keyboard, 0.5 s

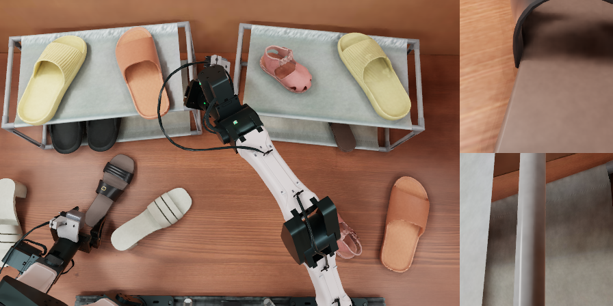R -94 774 403, -49 57 66, 80 59 8, 12. L -392 942 93, 25 51 82, 95 4 -31, 79. Camera 969, 0 96 28, 100 0 0

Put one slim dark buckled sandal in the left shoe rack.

R> x12 L> d1
